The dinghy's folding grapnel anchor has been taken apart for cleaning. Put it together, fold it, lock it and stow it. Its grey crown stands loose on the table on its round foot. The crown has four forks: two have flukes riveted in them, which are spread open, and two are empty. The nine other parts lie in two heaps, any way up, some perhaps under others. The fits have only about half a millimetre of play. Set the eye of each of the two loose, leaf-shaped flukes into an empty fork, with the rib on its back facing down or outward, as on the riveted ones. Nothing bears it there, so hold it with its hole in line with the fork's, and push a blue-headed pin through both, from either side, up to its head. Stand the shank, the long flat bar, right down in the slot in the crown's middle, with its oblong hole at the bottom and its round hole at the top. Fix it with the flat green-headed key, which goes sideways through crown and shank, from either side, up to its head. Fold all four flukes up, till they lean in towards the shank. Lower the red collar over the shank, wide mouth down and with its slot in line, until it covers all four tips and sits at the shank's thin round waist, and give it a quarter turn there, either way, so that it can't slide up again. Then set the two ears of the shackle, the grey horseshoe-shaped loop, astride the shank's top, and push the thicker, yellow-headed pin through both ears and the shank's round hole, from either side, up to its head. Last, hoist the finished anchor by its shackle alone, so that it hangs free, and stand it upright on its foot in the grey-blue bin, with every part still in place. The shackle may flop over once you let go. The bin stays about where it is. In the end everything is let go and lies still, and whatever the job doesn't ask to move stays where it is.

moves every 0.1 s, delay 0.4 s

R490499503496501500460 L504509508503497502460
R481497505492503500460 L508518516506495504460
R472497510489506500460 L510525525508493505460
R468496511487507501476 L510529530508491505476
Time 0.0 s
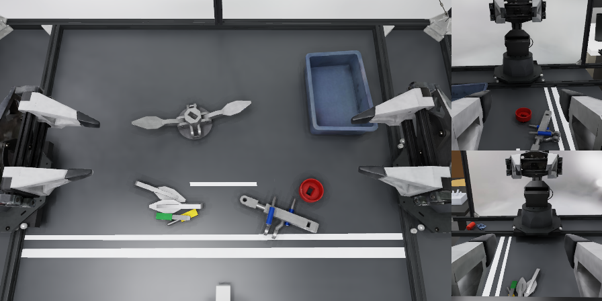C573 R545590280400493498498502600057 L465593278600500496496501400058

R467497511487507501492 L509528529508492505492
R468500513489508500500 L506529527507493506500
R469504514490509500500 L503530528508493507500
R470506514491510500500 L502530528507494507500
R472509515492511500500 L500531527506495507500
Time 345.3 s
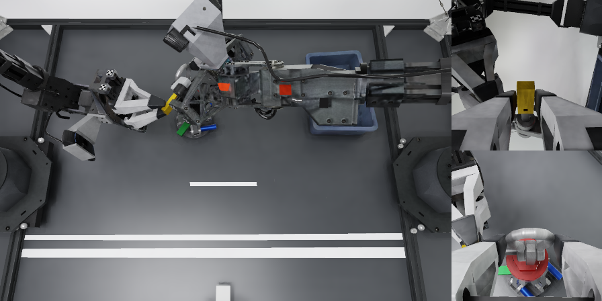C573 R485621321438565544558500582039 L480627307595477481520597486015

R499500498 L502500503
R499500498 L502499504
R499500498 L503500504
R499501497 L504500505
R499499498 L504499506
R500500498 L504500506
L503500504
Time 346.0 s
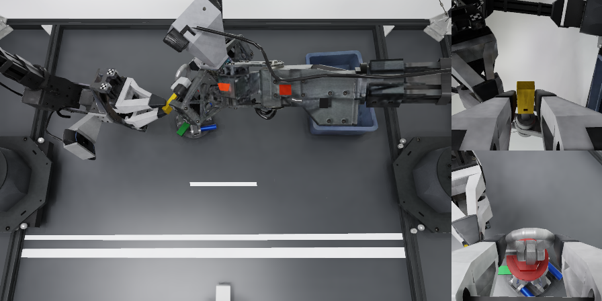C573 R485621321438565544558500582039 L480627308595477480520597486015

L503501505
L503499506
L502499504
L502500503
L502500503
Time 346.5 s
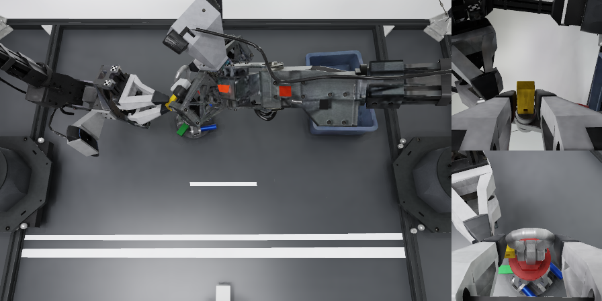C573 R485621320438565544557500582039 L481627309595477480520597486015

L502500503
L502500503
L501500503
L501500502
L501500502
L501500502
L501500502500499501514
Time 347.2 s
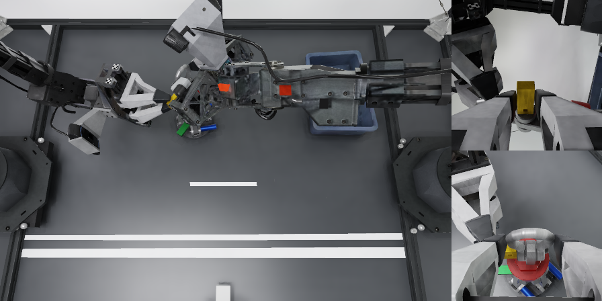C573 R485621321438565544558500582039 L482627310595477480520597486015

L501500502500500500511
L500499500500500500506
R501500502
R501500503 L499499499
R501500503 L499499498
R501500502 L499498498
R501499503
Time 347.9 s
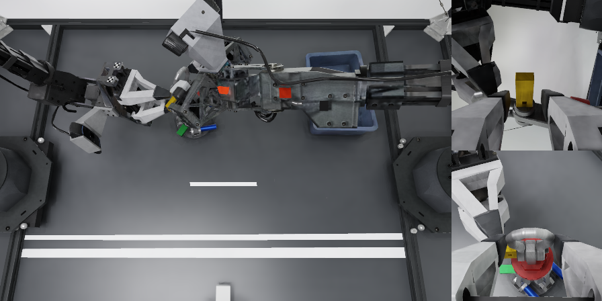C573 R484621319437565543557500582039 L482628311596478481520597486026

R502500504501501503490 L494500497
R503500504501502505490 L489501495
R503500502501501504490 L481502491501502499500
R502499502 L476503487502503500500
R501492502 L480500480505507500500
R501487501 L486496473508511500500
R502474501 L492494467511515500500
R501461501 L495495464513516501500
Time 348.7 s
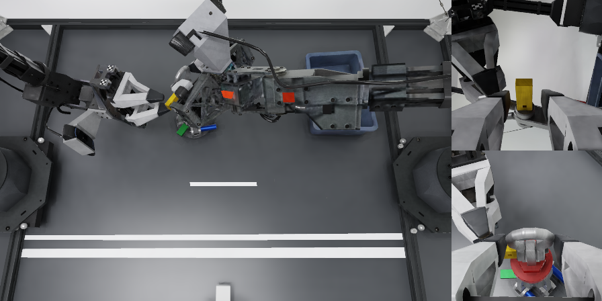C573 R485621320435562545558502581039 L478628309595477479520597486026

R503450502 L495496466514516501500
R504440503501500505490 L495497465514517501500
R507438502502500507490 L494499468515516500500
R512446504501500507490 L493499469516516499500
R519456505502499507490 L493500472517516499500
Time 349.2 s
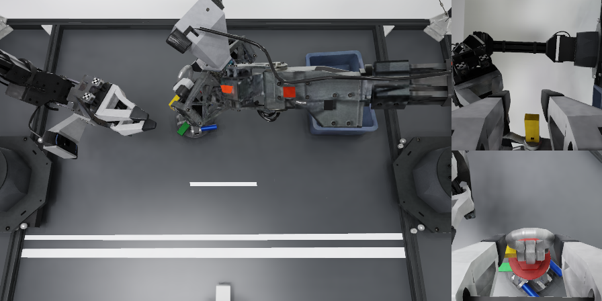C573 R486620320439566544558500581039 L473626298590482460518598495026

R525465506502499506490 L492502473517516500500
R534473507502500505490 L493503478515513500500
R538477507502500505490 L494502483513510499500
R541479508502499505490 L497501490508506499500
R540480507502499505490 L500501495504503499500
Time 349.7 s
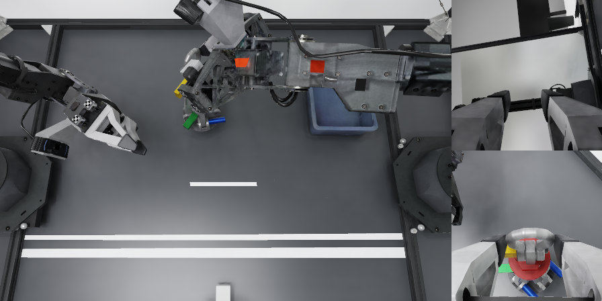C573 R492608320438566544558501581039 L469626284577494437518598512026

R530482505502499505490 L502501498
R531483504502499505490 L502501499
R534485504502499504490 L502500499
R531485504502499504490 L502500499
R533485506502499504490
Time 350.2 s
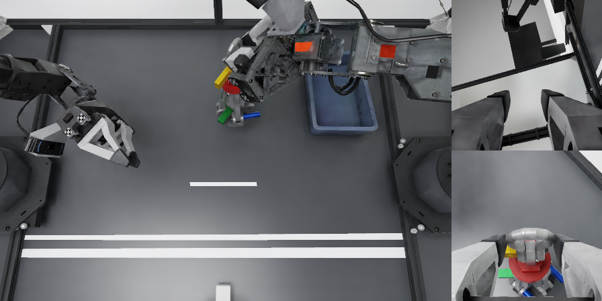C573 R508606323438565544559502581039 L467626279570502429519596522026

R535486506502499504490
R532487506502500504490
R532489505502499503490
R534489505502499503490
R530490505501500503490
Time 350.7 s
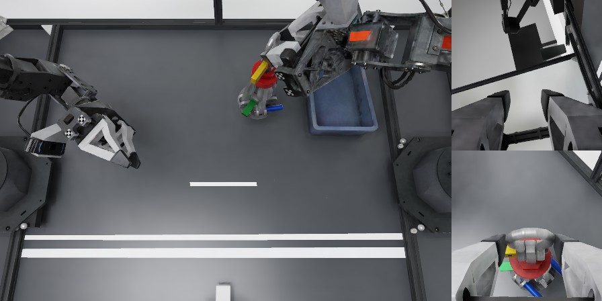C573 R524604325437565544559502581039 L467626278570503428520595523026

R532491506501500503490
R534493505
R529492505501500503490
R529493506
R529494505
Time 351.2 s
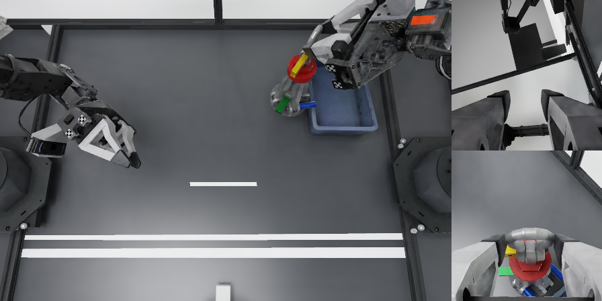C573 R540603327437564544558501582039 L467626279570503429520595523026

R523494504
R519494504
R516495503
R515495504
R509495504
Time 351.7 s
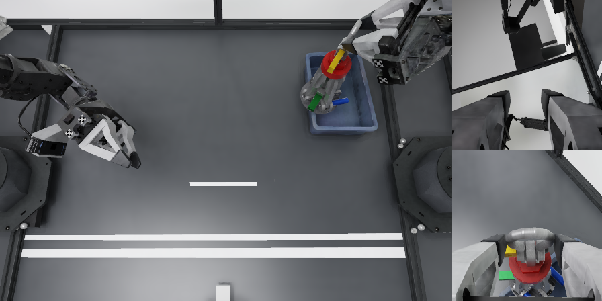C573 R555603329437563545558501581039 L467626279570503429520595523026

R507495504
R506495503
R506495503
R505496503
R505496503
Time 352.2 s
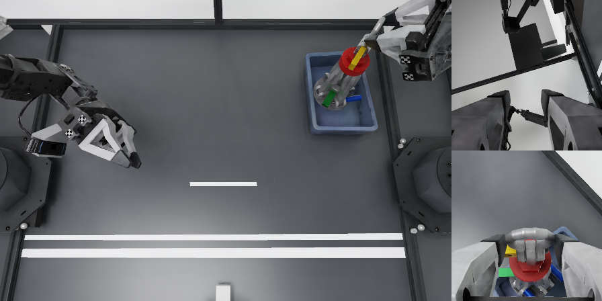C573 R562602330436563545558501581039 L467626279570503429520595523026

R505496504
R502496503
R500496503
R499495503
R498496503
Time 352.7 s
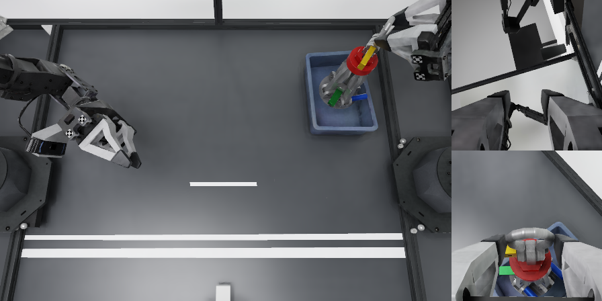C573 R566602330436563545558501582039 L467626279570503429520595523026

R498496503
R498495503
R497496503
R497495503
R497496503
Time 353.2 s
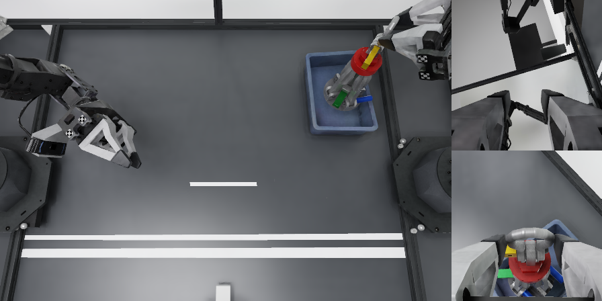C573 R567602330436563545558501581039 L467626279570503429520595523026

R498496503
R498496502
R499495502
R499496501
R500498501
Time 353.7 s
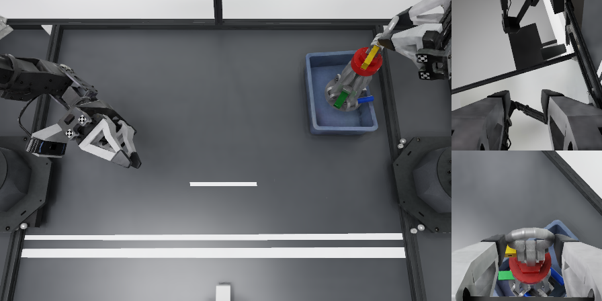C573 R566602331436562544558502582039 L467626279570503429520595523026

hold
hold
hold
hold
hold
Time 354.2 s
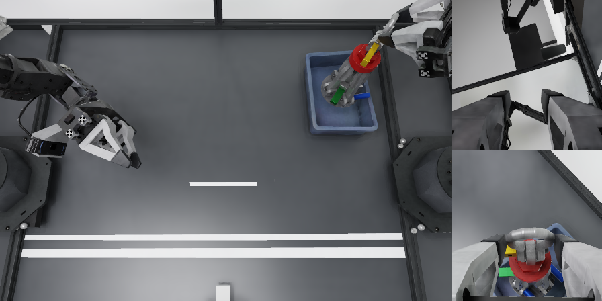C573 R566601331435562545558502581039 L467626279570503429520595523026

hold
hold
hold
hold
hold
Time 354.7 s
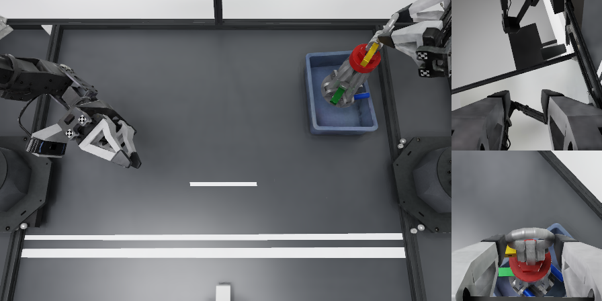C573 R566601331435562545558502581039 L467626279570503429520595523026

hold
hold
hold
hold
hold
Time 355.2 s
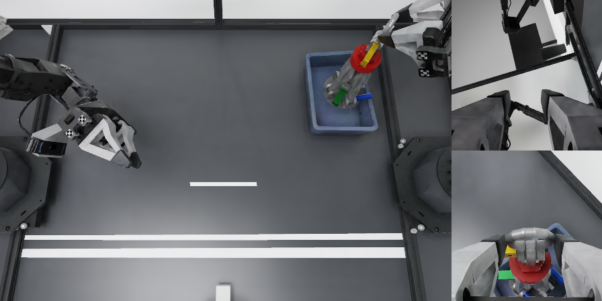C573 R566601331435562545558502581039 L467626279570503429520595523026

hold
hold
hold
hold
hold
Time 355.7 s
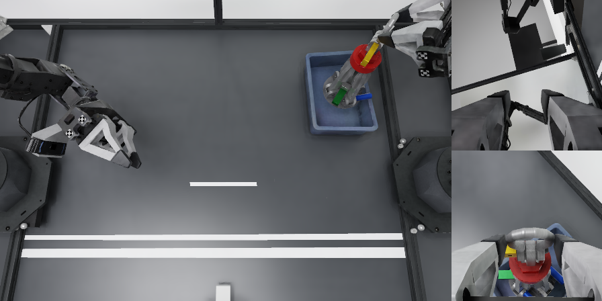C573 R566601331435562545558502581039 L467626279570503428520595523026

hold
hold
hold
hold
hold
